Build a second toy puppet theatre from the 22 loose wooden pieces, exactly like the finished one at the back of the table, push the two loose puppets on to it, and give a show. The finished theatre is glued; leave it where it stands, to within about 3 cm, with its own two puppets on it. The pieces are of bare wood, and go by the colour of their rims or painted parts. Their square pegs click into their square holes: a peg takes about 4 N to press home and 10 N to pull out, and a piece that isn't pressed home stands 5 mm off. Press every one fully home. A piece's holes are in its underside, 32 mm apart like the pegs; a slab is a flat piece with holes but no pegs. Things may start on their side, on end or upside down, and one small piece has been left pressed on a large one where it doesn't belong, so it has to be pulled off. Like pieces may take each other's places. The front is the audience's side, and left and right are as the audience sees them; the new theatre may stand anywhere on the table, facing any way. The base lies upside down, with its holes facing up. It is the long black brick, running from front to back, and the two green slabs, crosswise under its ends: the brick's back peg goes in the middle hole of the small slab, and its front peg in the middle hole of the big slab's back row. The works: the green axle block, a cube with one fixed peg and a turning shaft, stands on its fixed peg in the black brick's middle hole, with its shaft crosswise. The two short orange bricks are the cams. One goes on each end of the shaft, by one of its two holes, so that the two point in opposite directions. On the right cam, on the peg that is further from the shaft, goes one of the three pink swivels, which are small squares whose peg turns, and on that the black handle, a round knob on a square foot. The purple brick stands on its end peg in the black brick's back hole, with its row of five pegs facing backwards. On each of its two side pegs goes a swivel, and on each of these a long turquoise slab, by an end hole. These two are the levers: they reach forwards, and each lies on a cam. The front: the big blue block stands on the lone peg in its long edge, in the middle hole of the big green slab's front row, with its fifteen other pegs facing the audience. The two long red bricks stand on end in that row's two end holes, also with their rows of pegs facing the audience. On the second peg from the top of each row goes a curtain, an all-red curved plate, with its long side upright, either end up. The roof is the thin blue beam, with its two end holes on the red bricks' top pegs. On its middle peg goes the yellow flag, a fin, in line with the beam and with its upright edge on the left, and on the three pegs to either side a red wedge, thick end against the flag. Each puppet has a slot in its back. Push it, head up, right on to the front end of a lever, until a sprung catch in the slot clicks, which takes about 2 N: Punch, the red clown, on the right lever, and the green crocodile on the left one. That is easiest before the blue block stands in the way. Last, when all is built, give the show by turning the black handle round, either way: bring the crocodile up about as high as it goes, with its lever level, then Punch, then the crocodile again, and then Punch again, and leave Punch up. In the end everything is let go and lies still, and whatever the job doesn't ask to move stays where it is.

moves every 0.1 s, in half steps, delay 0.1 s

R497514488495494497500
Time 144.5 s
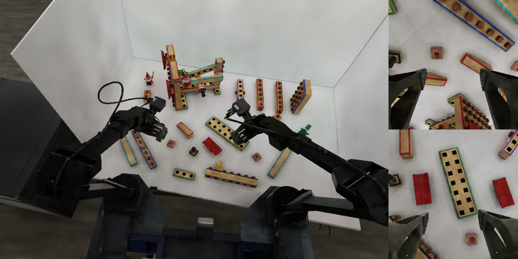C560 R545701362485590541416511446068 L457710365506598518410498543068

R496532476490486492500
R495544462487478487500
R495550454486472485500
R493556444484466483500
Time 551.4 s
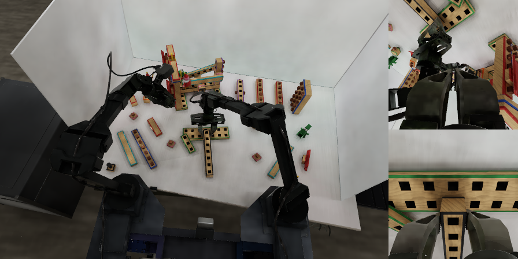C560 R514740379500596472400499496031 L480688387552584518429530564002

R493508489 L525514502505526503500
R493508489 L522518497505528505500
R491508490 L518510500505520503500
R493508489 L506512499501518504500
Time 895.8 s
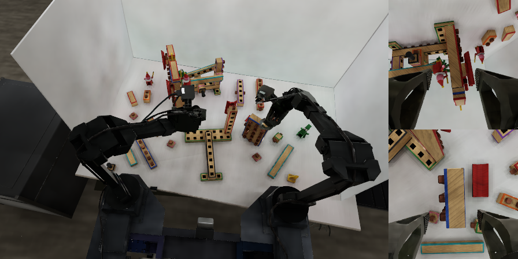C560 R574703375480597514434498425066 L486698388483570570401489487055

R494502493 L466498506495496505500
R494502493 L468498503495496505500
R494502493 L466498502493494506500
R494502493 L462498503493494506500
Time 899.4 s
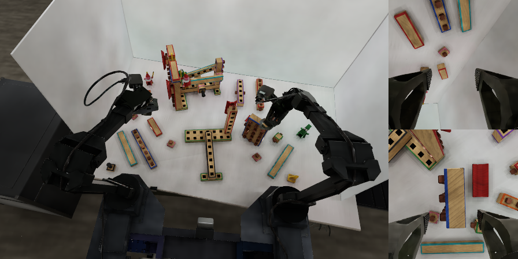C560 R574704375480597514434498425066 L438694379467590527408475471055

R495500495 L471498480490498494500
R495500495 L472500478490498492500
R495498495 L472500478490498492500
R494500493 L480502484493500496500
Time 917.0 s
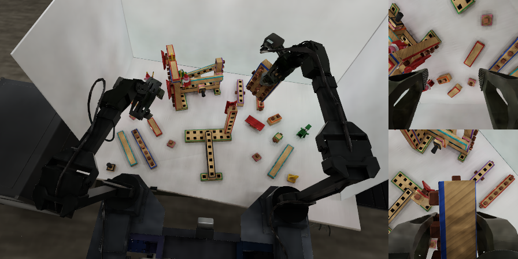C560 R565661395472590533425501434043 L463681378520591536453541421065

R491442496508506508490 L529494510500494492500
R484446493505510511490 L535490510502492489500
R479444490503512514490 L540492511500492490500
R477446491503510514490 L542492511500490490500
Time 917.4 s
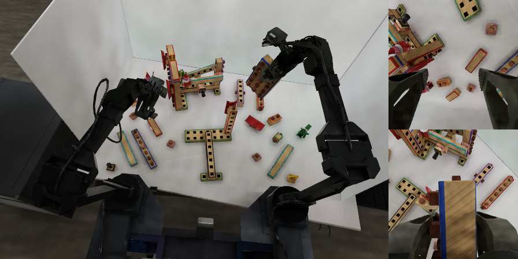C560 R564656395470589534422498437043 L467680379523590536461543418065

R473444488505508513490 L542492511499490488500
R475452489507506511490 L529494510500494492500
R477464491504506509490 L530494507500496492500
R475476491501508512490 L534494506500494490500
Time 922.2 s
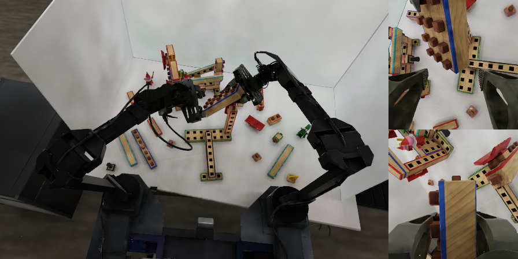C560 R530675387436576514442441557043 L508676374546581537521531407065

R478510485482516510490 L506506501
R477508483482514510490 L506508501
R478508485482516510490 L506508499
R476508483482516510490 L506506499
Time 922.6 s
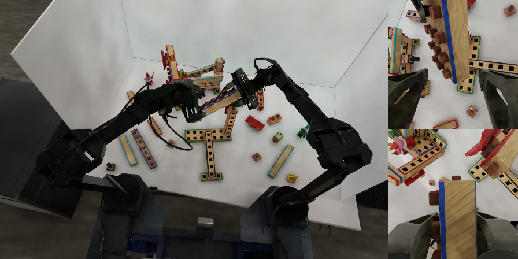C560 R527678385434574511453447570043 L508676375546581537521531407065

R480502486487510507490 L506506501
R483500488487510507490 L506508499
R485502487487510507490 L506508501
R484504485487512507490 L506508501
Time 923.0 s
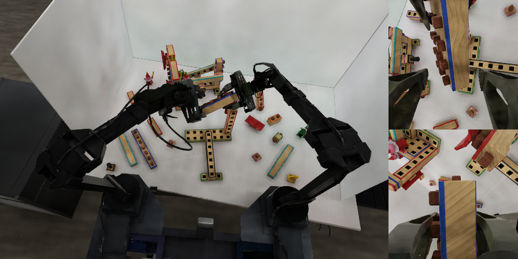C560 R525680384432573510461452579043 L508676375546581537521531407065

R482504486487510507490 L504508499
R483502488489508507490 L506510499
R487500489491508506490 L505508503
R487500489491508504490 L506508499
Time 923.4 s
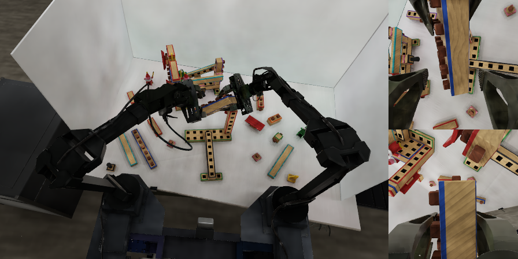C560 R524682383431572509467458585043 L508676375546581537521531407065

R485498489491508506490 L506506501
R487500487491506506490 L506508499
R487500487491506506490 L504506501
R487500487491506504490 L504508499
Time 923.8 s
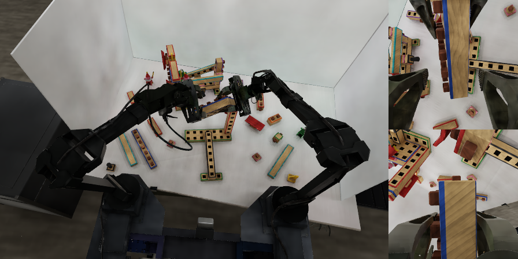C560 R523683382430571509473462589043 L508676375546581537521531407065

R488500491491506504490 L506508501
R487498489491506504490 L504510499
R489500486491508504490 L506506499
R489502486491508504490 L506506501
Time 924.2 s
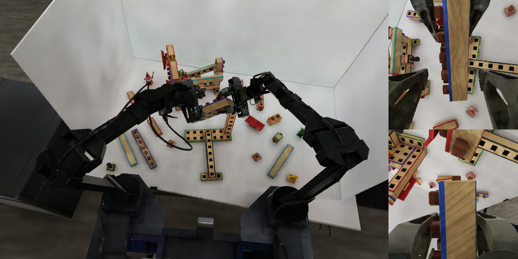C560 R522685382429570508478468592043 L508676375546581537521531407065

R487502487491508506490 L506508501
R489496488495504505490 L506508499
R492492492 L506508501
R492494492 L504508499
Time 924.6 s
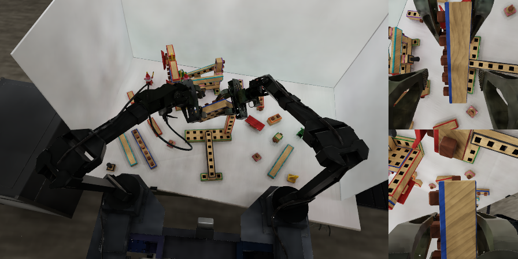C560 R521686381429570508482471594043 L508676375546581537521531407065

R492494492 L504508501
R492490494 L504508499
R494492491 L506506501
R494492493 L506508501
R494492493 L504508499
R495492495 L506506501
R494492493 L506508501
R494492491 L506508501
R494494491 L504508499
R494492491 L506508501
R494492491 L504508499
R492490494 L504508501
R494492493 L506508499
R495490495 L506508501
R497492495 L506508499
R495492495 L504508501
R494494493 L506508501
R495490495 L506506501
R497490497 L504508501
R495490495 L504506501
R495490495 L506506501
R495492495 L506508499
R497494497 L504506499
R497494495 L511516502498502499500
R495492495 L517528502495502497500
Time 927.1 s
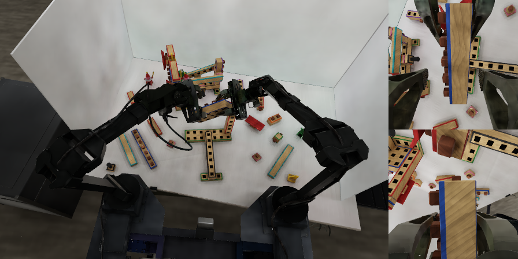C560 R521686381429570507482472594043 L508676375546581537521530407065

R495490495 L517536502496504499500
R495490495 L515536505
R496492493 L516532509
R497492495 L514530505
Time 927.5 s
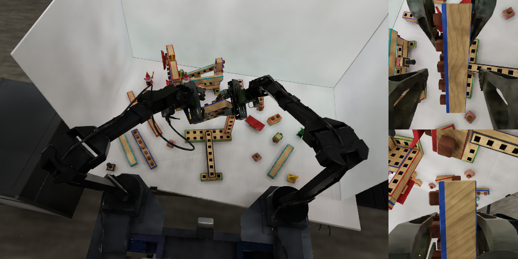C560 R521686381429570507482472594043 L510680375548581535521528406065

R497490495 L514528505
R495490495 L514528505
R495492495 L515526505
R495490495 L513520501
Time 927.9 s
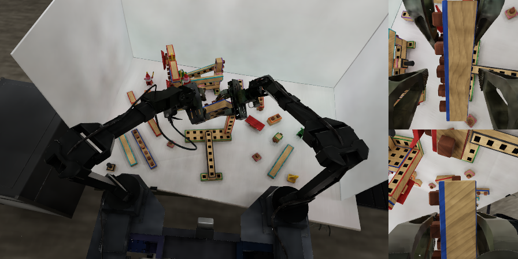C560 R521686381429570507482472594043 L512683377547581535521528406065

R497492495 L513522501
R495490495 L513520501
R495488495 L513520503
R497492495 L511520502
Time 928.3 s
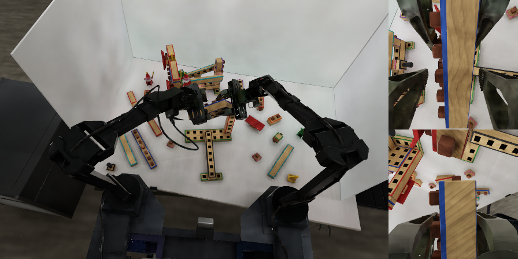C560 R521686381428569507482472594043 L513686378547581535521528406065

R498490499 L511518502
R497492497 L511518502
R497492497 L513518501
R497492497 L513518501
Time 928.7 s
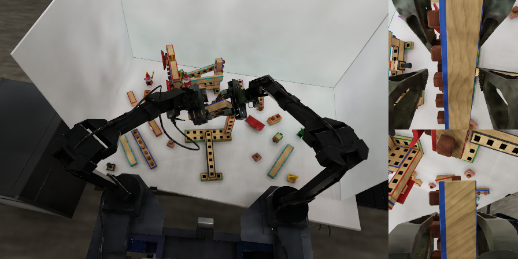C560 R520686380428569507482472594043 L514688378547581535521528406065

R497492497 L513514503
R497492497 L513512503
R495492495 L511514504
R497492497 L511510504
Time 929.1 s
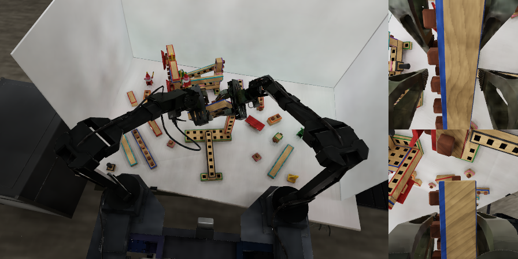C560 R520686380428569507482472594043 L515689379547581534521527406065

R497494497 L513508503
R497494497 L514506505502502500500
R499492496 L514508507
R499494496 L514506505
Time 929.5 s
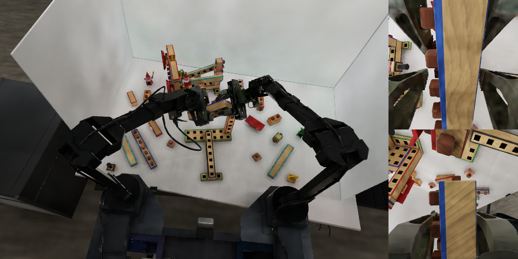C560 R520686380428569507482472594043 L515691379547581534521527406065

R499494496 L511502504
R498492499 L511500502
R500492498 L509498502
R497492497 L511498504
R500492498 L511500502
R500492498 L511498502
R500492498 L509500502
R499494496 L511498502
R499494496 L509498502
R497492497 L505500505
R500492498 L507500503
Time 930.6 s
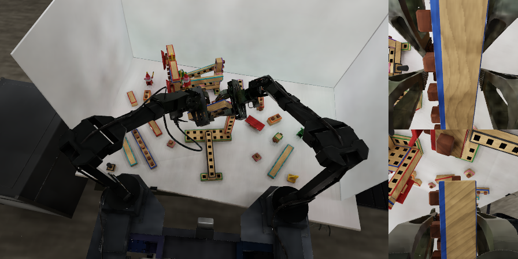C560 R520686380428569507482472594043 L516692379547581534521528406065

R499494496 L507500503
R500492498 L507500503
R499492496 L507500503
R500492498 L507498503
R497492497 L505500503
R497492497 L507498503
R500492498 L507498503
R500490498 L506498501
R500492498
R497492497 L504498501
R500492498
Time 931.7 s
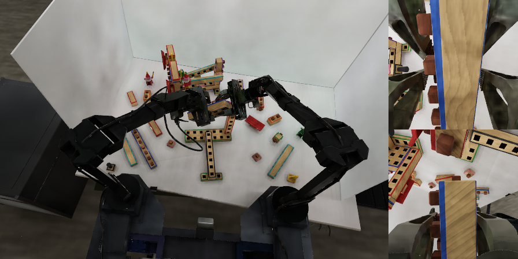C560 R520686380428569507482472594043 L517691380547581535521528406065

R497492497
R499492496
R499492496 L499496502
R500492498 L498496500500500498500
R500494498 L496492501
R498494500 L492492502501498498500
R497494497 L492492500
R500494498 L490492502
